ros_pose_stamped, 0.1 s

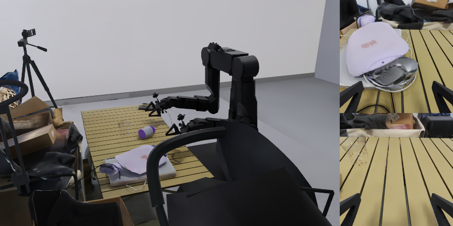R 441 -233 90, 93 -2 -36, -2 -100 1, 99. L 449 229 103, 95 0 -32, 1 -100 3, 99. Camera 979 1691 814, -32 -88 -34, -94 34 0
right_pose: {position: {x: 0.4411, y: -0.2328, z: 0.0899}, orientation: {x: 0.825, y: -0.003, z: 0.566, w: 0.011}}
right_gripper: {position: 0.0989}
left_pose: {position: {x: 0.4489, y: 0.2293, z: 0.1034}, orientation: {x: 0.813, y: 0.014, z: 0.582, w: 0.008}}
left_gripper: {position: 0.0993}

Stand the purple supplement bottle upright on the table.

right_pose: {position: {x: 0.4387, y: -0.2192, z: 0.0887}, orientation: {x: 0.823, y: 0.016, z: 0.568, w: -0.003}}
